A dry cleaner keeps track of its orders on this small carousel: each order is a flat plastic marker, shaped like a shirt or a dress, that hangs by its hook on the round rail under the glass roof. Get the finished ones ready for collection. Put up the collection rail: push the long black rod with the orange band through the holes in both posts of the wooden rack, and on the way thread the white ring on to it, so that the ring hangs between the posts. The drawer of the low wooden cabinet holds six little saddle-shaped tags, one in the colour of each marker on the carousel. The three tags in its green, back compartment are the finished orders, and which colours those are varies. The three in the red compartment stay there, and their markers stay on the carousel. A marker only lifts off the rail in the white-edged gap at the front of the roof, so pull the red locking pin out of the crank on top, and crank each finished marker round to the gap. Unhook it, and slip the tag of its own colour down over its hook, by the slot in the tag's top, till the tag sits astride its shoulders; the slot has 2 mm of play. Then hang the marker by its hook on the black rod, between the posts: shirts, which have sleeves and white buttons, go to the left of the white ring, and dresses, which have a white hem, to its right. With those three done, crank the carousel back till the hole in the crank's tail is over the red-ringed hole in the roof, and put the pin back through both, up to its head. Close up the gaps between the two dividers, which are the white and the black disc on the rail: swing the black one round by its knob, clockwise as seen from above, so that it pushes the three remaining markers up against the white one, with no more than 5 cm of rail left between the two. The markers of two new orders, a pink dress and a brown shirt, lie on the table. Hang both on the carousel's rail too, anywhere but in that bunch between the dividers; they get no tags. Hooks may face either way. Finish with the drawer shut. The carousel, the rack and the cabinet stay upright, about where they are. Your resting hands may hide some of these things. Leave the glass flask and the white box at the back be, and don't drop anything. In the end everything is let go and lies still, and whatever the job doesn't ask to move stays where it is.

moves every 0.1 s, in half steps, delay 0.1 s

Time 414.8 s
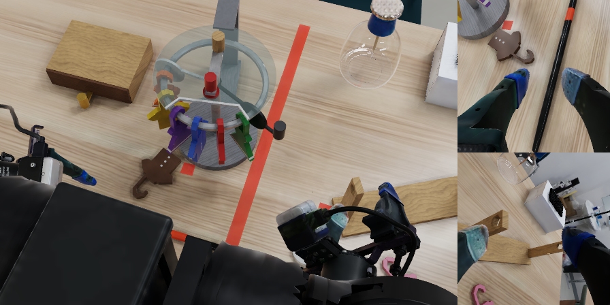C563 R537667316529526592561421503067e528628220 L450689323580560509495521402032e401619282

R474546485500508540500 L462516512500522534500e492474542
R474546485499508538500 L460514514500522534500
R476544484501506537500 L467524516500518527500
R475544487502506539500 L479536513500512521500
R477544486500506540500 L490526507499506511500
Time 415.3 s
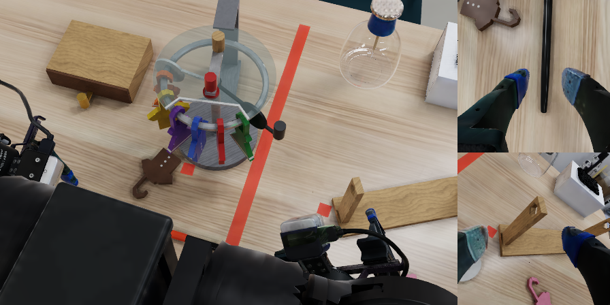C563 R532677313525534591585447496067e524629220 L441695325561579496473516405032e400615289

R477542486502508539500 L505508503e503498516
R481540487501508537500 Le498490513
R479544487501508537500
R482540489500508535500 L495498504
R484536490501506531500
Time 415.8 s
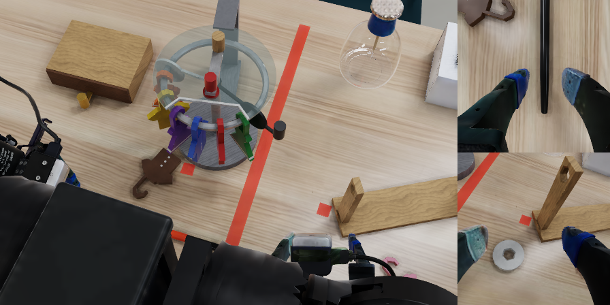C563 R527686310519540590597479489067e520630221 L441697325559580494470515406032e402616292

R488526493501504525500
R493524496500502515500
R494520502500502508500 Le497488511
R497520503500500506500 Le498488513
R497518503500500506500 L499498502
